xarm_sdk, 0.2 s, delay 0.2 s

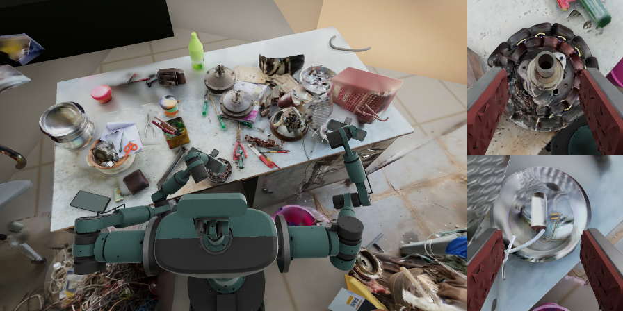R 541 -572 186, 57 -28 -77, -45 -90 -1, 39. L 403 27 144, 38 -25 -89, -55 -83 0, 35. Camera -138 -47 1189, 48 -1 -88, -2 -100 0
right.set_servo_cartesian([541.0, -571.6, 186.2, -179.4, -39.4, -26.8])
right.set_gripper_position(388)
left.set_servo_cartesian([402.5, 26.6, 143.9, -179.8, -27.2, -33.6])
left.set_gripper_position(347)

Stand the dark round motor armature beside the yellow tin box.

right.set_servo_cartesian([541.0, -571.5, 186.1, -179.4, -39.4, -26.8])
right.set_gripper_position(376)
left.set_servo_cartesian([410.6, 21.1, 124.5, -179.7, -27.1, -33.7])
left.set_gripper_position(340)
